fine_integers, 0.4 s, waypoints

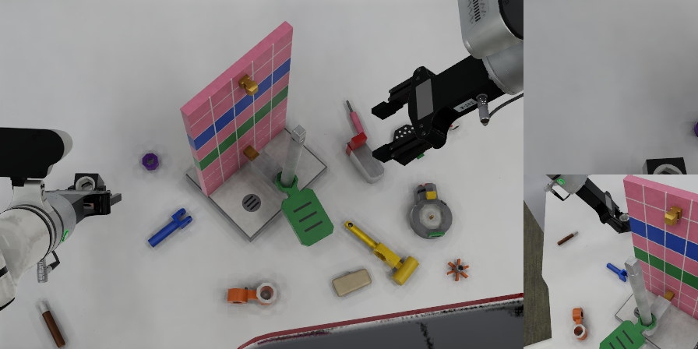R 360 -123 220, 0 62 -79, 96 -23 -18, 49. L 396 237 68, 49 -9 -87, -17 -99 0, 30. Camera 100 55 831, 35 -6 -93, -16 -99 0
35974,-12339,22008,-20519,-15264,-5309,4930,39598,23670,6815,29822,-2494,7942,2987

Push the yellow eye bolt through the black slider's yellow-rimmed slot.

30297,-14559,18990,-24576,-13649,-2557,5008,34311,16732,20471,28199,-5211,7477,0
